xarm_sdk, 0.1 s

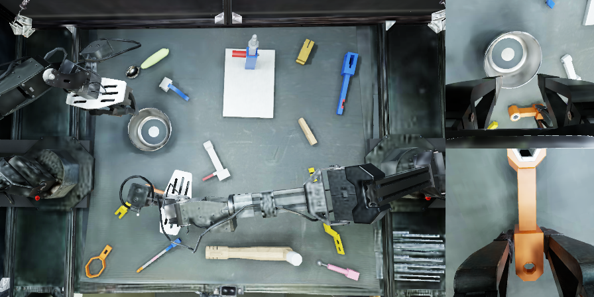R -63 147 30, 7 30 -95, 97 -25 -1, 22. L 145 237 148, -12 -35 -93, -5 -93 36, 40. Camera 1 -7 855, 8 2 -100, 0 -100 -2
right.set_servo_cartesian([-63.0, 146.8, 29.7, -179.6, -18.1, 75.6])
right.set_gripper_position(296)
left.set_servo_cartesian([144.8, 236.8, 147.5, 158.9, 5.3, -5.2])
left.set_gripper_position(539)

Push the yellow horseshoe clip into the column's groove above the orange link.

right.set_servo_cartesian([-57.2, 146.4, 60.8, -179.6, -19.0, 74.8])
right.set_gripper_position(0)
left.set_servo_cartesian([144.9, 236.8, 147.3, 158.9, 5.3, -5.2])
left.set_gripper_position(547)
